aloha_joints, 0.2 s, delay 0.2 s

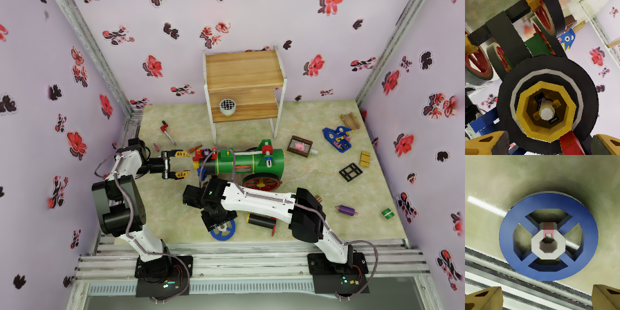R joints 72 126 114 -77 1 44, 135 102 92, 0 0 -100, 46 -89 0, 54. L joints 13 99 66 -58 71 -52, 331 226 164, 23 -91 -33, 83 1 56, 52. Camera -129 44 961, 53 1 -85, -1 -100 -2
[0.224, 1.734, 1.158, -1.004, 1.239, -0.916, 0.56, 1.261, 2.204, 1.988, -1.348, 0.010, 0.775, 0.58]

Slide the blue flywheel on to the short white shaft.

[0.224, 1.734, 1.158, -1.004, 1.239, -0.916, 0.55, 1.256, 2.201, 1.896, -1.221, 0.016, 0.770, 0.57]
